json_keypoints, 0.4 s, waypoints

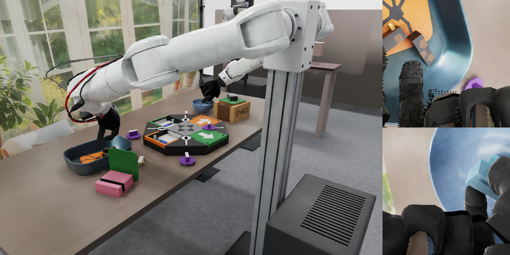R 568 -368 64, 29 -17 -94, -51 -86 0, 13, tips -2 -142 191, 6 -149 181, 0 -131 118, 8 -123 102, 20 -127 101. L 528 364 104, 25 34 -91, 32 -91 -25, 25, tips -29 144 189, -13 166 183, -19 132 96, -3 134 89, 8 132 78. Camera -325 938 550, 56 -73 -38, -79 -61 0
{"right": {"points": [533.1, -346.8, 176.6, 576.4, -353.6, 63.7, 559.6, -381.7, 63.7], "thumb": [-1.7, -142.0, 191.1], "index": [6.4, -148.7, 181.1], "middle": [0.3, -131.3, 118.4], "ring": [8.3, -123.1, 102.3], "little": [20.1, -126.9, 100.8]}, "left": {"points": [498.9, 323.1, 213.2, 535.5, 343.1, 98.5, 521.2, 384.2, 109.9], "thumb": [-28.9, 143.9, 189.1], "index": [-13.1, 165.8, 183.0], "middle": [-18.5, 132.3, 96.2], "ring": [-3.4, 133.8, 88.8], "little": [8.5, 132.0, 77.6]}}

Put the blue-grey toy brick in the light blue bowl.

{"right": {"points": [533.6, -346.8, 164.0, 573.4, -359.1, 51.1, 563.1, -376.3, 51.1], "thumb": [-1.8, -142.1, 191.1], "ring": [8.4, -123.1, 102.4], "little": [20.2, -126.9, 100.9]}, "left": {"points": [498.8, 323.1, 213.1, 535.7, 342.2, 98.1, 520.9, 384.9, 110.0], "thumb": [-28.3, 144.1, 189.0], "index": [-12.7, 165.2, 182.7]}}
